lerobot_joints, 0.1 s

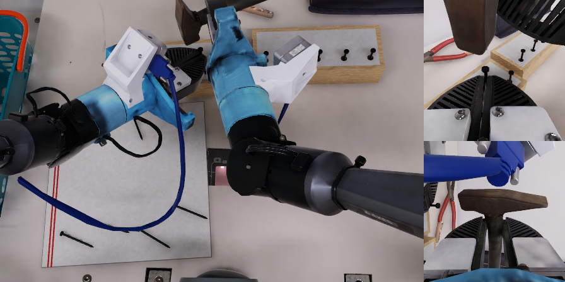R joints 58 106 -58 62 -51 49, 390 49 183, 95 26 -17, 16 4 99, 20. L joints -13 97 -32 46 -43 -24, 374 84 89, 66 -64 -39, -70 -72 0, 2. Camera 1 -1 708, 37 8 -93, 4 -100 -7
{"right_j1.pos": 58.2, "right_j2.pos": 106.0, "right_j3.pos": -58.3, "right_j4.pos": 62.1, "right_j5.pos": -50.7, "right_j6.pos": 49.4, "right_grip.pos": 21, "left_j1.pos": -13.5, "left_j2.pos": 97.3, "left_j3.pos": -32.5, "left_j4.pos": 46.0, "left_j5.pos": -43.0, "left_j6.pos": -23.7, "left_grip.pos": 2}

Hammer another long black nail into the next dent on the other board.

{"right_j1.pos": 58.4, "right_j2.pos": 107.0, "right_j3.pos": -59.4, "right_j4.pos": 62.5, "right_j5.pos": -50.8, "right_j6.pos": 48.9, "right_grip.pos": 0, "left_j1.pos": -13.7, "left_j2.pos": 98.3, "left_j3.pos": -32.1, "left_j4.pos": 45.2, "left_j5.pos": -43.9, "left_j6.pos": -22.5, "left_grip.pos": 0}
